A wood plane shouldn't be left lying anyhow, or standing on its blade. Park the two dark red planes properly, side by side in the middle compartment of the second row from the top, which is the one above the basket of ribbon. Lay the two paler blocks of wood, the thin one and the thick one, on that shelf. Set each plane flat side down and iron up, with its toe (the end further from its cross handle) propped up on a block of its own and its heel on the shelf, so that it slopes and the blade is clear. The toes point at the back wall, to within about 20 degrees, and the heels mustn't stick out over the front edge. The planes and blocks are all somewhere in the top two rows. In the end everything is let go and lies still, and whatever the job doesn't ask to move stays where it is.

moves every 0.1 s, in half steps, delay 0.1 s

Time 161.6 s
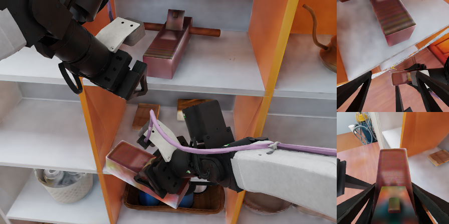C538 R482615354429559539551504586062 L476571369534576556584503445089

R496486606517570507490 L520464550511434498500
R496484606518572509490 L525470541509442494500
R498480610522572511490 L531480525506454492500
R499472613523574512490 L534484518503466490500
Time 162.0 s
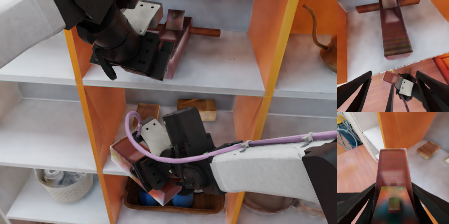C538 R480622363443562555571504570062 L484566375522574564594502466089

R499464616528574513490 L519488514503474492500
R497460615528574513490 L499494514502480497500
R498464610528572513490 L485498514504482501500
R503466604527568510490 L485498514506486502500
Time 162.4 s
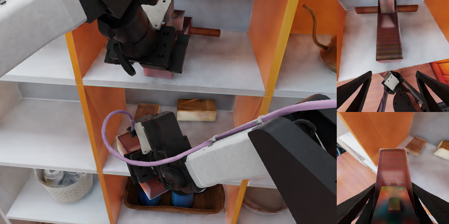C538 R479627373460562568587502549062 L490564375520573565596498472089

R508464583526556509490 L487498515506486502500
R511464573526552509490 L488498516506488502500
R511464566524546508490 L491498513505490504500
R508466563524544505490 L494500511503494502500
